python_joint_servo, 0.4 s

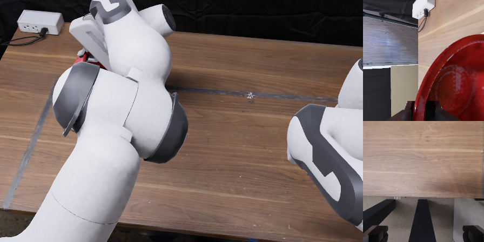R joints -1 -38 0 -159 0 120 44, 324 -254 293, -4 -1 -100, 1 -100 1, 78. L joints -34 48 41 -91 34 122 21, 689 359 194, 0 84 -54, -1 -54 -84, 4. Camera -184 -5 1067, 61 7 -79, 11 -99 0
right.servo_j([-0.012, -0.657, 0.003, -2.779, -0.007, 2.089, 0.771])
right.gripper.move(0.078)
left.servo_j([-0.596, 0.829, 0.708, -1.589, 0.593, 2.126, 0.375])
left.gripper.move(0.004)

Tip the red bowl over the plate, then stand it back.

left.servo_j([-0.512, 0.760, 0.651, -1.618, 0.498, 2.195, 0.469])
left.gripper.move(0.000)
